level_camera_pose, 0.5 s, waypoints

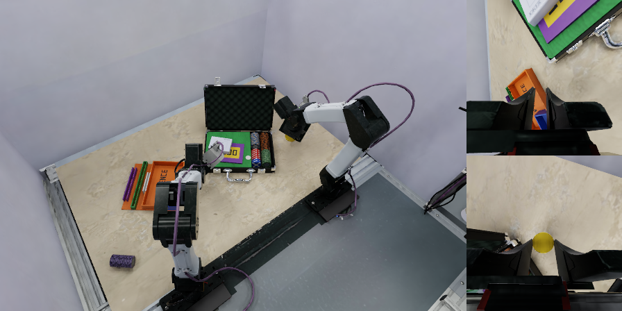R 263 912 839, 27 75 60, 84 13 -53, 49. L -150 908 637, -2 70 71, 68 53 -50, 22. Camera 980, 1 78 62, 100 -1 0
R566728460527575560584513447049 L463727409498570571568553450022

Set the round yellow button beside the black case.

R566739462530579554586502449036 L467722410511551586545574450023
